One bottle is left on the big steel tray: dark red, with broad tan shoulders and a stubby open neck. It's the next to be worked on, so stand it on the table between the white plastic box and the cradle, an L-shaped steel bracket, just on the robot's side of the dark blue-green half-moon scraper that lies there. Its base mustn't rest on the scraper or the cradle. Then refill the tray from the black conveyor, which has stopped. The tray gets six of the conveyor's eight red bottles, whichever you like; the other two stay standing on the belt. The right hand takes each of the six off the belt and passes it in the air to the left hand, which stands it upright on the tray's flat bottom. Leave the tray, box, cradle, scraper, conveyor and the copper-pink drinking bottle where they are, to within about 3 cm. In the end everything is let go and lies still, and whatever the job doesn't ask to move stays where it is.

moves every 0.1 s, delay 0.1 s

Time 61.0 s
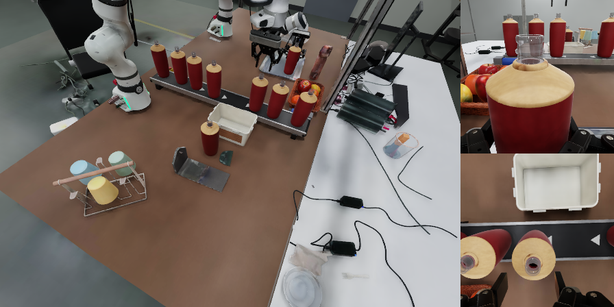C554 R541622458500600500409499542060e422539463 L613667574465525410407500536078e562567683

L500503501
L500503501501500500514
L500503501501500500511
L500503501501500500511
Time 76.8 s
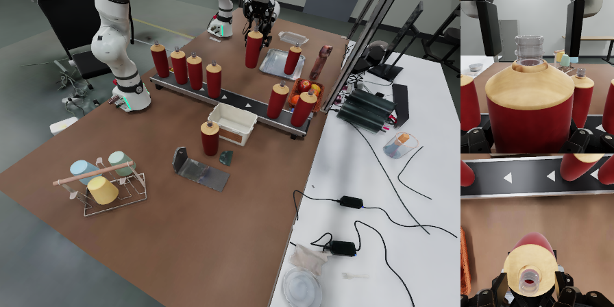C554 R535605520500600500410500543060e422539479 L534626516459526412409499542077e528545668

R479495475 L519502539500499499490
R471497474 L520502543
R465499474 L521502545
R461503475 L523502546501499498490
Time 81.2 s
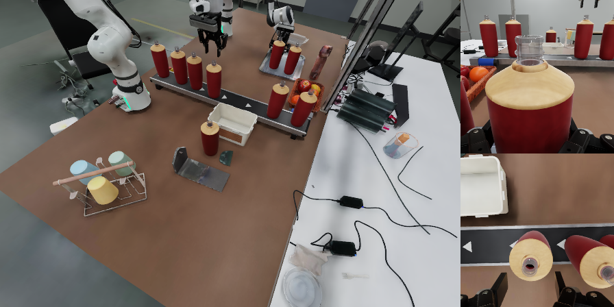C554 R482621483500600500409500542060e366524475 L587665586464525410407499537077e551551688

L500511493
L499511494
L499511494
L498510494
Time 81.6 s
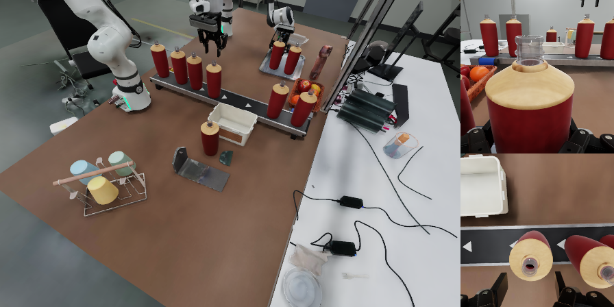C554 R482621483500600500409500542060e366524475 L587666585465526410407499536077e552551687

L499508496
L500504498
L501504501
L501504502
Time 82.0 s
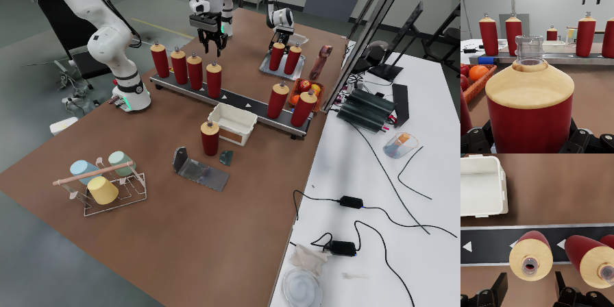C554 R482621483500600500409500542060e366524475 L586667584465526410407500536077e552552686

L501504502
L500504502
L500504502
L500504502
L500504502
L500504502
L500504502
L500504502500499500514
L500504502500499500512
L500504502500499500512
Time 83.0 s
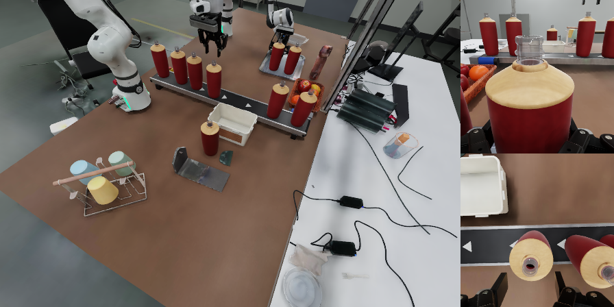C554 R482622483500600500409500542060e366524475 L586667584465526410407500536079e552552686

L500503502500500500507
L499497500
L500493499
L501491498
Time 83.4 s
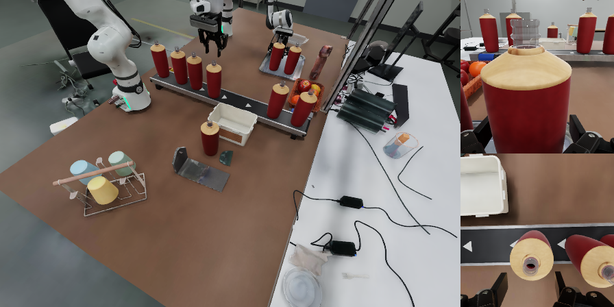C554 R483622483500600500409500542060e366524475 L586670585466526410407500536089e553553686

L500491499
L498492499
L497493500
L497495500
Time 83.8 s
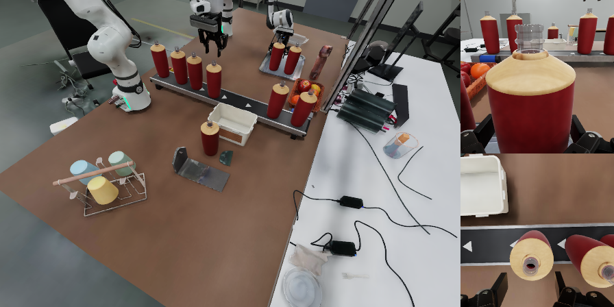C554 R483622483500600500409500542060e366524475 L587669584466526410407501536089e553553686

R500508500 L500487509
R501517499 L503479518
R501527499 L505468524
R501536499 L503460528
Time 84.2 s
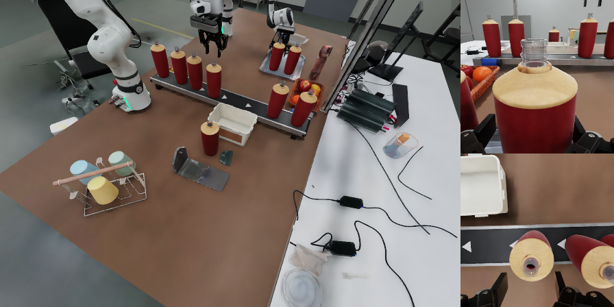C554 R483623483499600500409499542060e367524475 L589665584466525409406500535089e552551687

R500534499 L500464525
R498524499 L496461518
R497513499 L493460512
R497505499 L492466508503502500500
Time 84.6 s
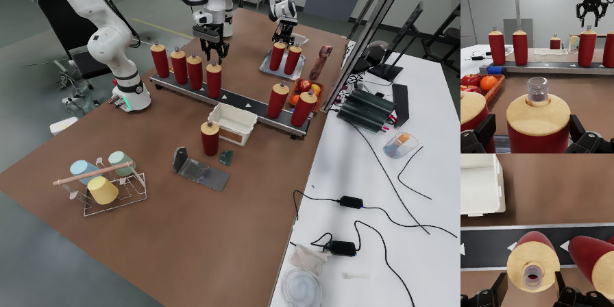C554 R484631483498600501409498542060e372524475 L591653589467524409406501534089e546545691

R496501499 L491466506503502500500
R496501499 L490468505503502500500
R495500498 L489471504502502500500
R496499498 L489480505502503500500
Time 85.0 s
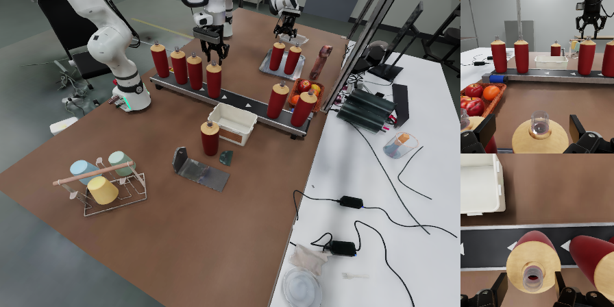C554 R484632483499600501409498542060e372524475 L591641589467524409406500534089e540539694

R496498497 L490484505503503500500
R497497497 L491488505503502500500
R499498497 L492489504503502500500
R500499498 L492491504502502500500
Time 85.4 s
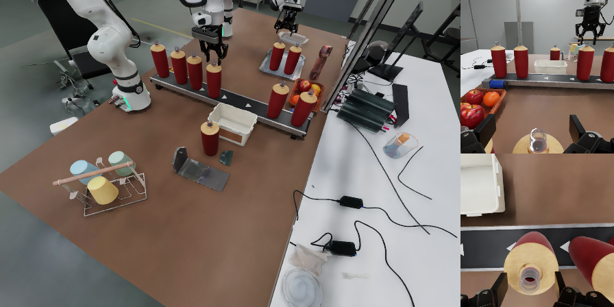C554 R483632483499600501409499542060e371524475 L590634588467524409406500534089e535536695

L492492504502502499500
L493494504502502499500
L493494504503502500500
L493494503503502500500
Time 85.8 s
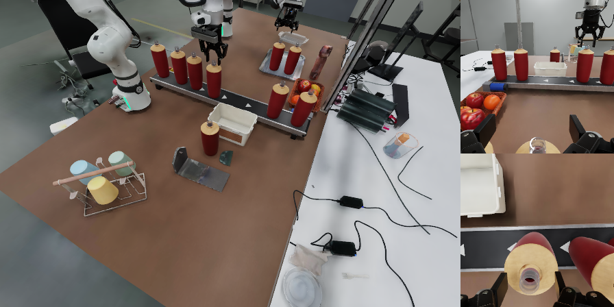C554 R483632483500600500409500542060e370524475 L590631588467524409406500534089e533534696

L493495503503502500500
L493498504503503500500
L493502505503503500500
L493504505502502500500
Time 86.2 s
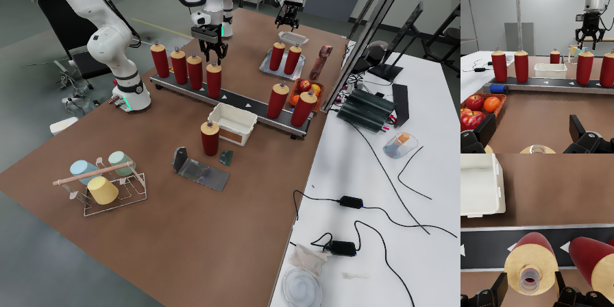C554 R483632483500600500409500542060e370524475 L590628588467524409406500534089e532534696

L494505505502502499500
L494504505502502499500
L495503504
L497501503
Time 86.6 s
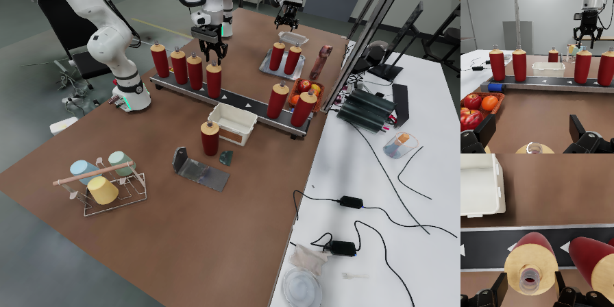C554 R483632483500600500409500542060e370524475 L589629588466525409406500535089e532533696

L499501502
hold
hold
hold
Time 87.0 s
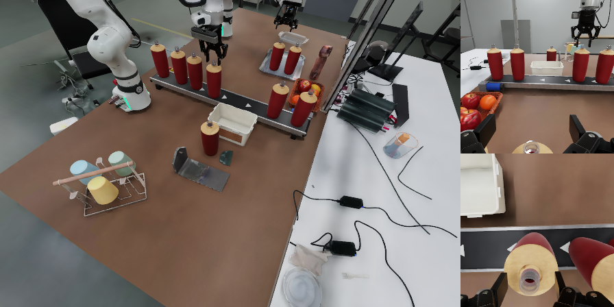C554 R483632483500600500409499542060e370524475 L588629589465526410407500536089e531533696

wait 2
R502499500
R502499500
R501499500
hold
R501499500500500500460
R501499500500500500460
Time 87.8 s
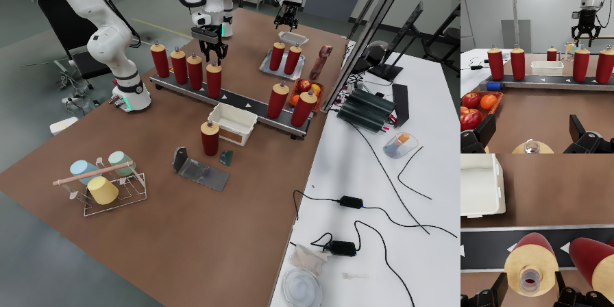C554 R483632483499600500409500542060e370524475 L588629589466526410407500536089e531533696

R500500500500500500460
R500500500500500500460
R500500500500500500472
R500500500500500500477
